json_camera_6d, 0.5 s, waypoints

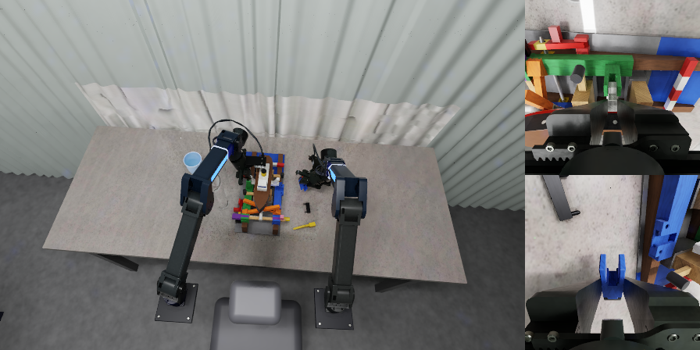R 179 36 1240, -45 26 85, -87 -33 -36, 24. L -55 6 1177, 34 55 77, 7 -83 56, 12. Camera 1173, 0 -47 -88
{"right": {"position": [0.179, 0.036, 1.240], "rotation": [-0.187, 0.906, -0.380, -0.873, -0.330, -0.358], "gripper": 0.024}, "left": {"position": [-0.055, 0.006, 1.177], "rotation": [-0.939, 0.135, 0.315, 0.068, -0.827, 0.558], "gripper": 0.012}}

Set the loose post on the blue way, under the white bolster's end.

{"right": {"position": [0.160, 0.065, 1.199], "rotation": [-0.564, 0.370, -0.738, -0.481, -0.874, -0.070], "gripper": 0.000}, "left": {"position": [-0.055, 0.006, 1.177], "rotation": [-0.939, 0.136, 0.316, 0.068, -0.827, 0.558], "gripper": 0.000}}
